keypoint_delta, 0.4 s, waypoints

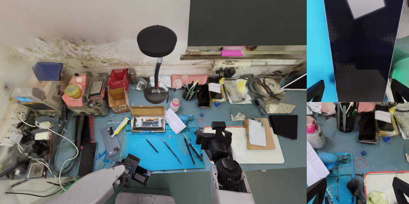R 256 568 123, 14 62 77, 99 -14 -6, 89. L -124 737 -47, 0 100 0, -40 0 -92, 89. Base. Head 0 63. Camera 760, 0 90 43, 100 0 0

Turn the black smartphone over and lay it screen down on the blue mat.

L500505499511501528487501471 B500500500 E500501
